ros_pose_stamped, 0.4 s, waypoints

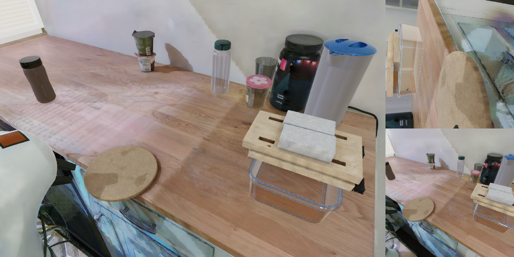R 186 117 25, 61 -71 -34, -23 25 -94, 42. Camera 1 -349 468, 68 40 -62, 49 -87 -1
pose: {position: {x: 0.1861, y: 0.1171, z: 0.0250}, orientation: {x: -0.289, y: 0.766, z: -0.540, w: 0.197}}
gripper: {position: 0.0418}

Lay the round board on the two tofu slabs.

pose: {position: {x: 0.2158, y: 0.0860, z: 0.0077}, orientation: {x: -0.288, y: 0.767, z: -0.538, w: 0.198}}
gripper: {position: 0.0423}
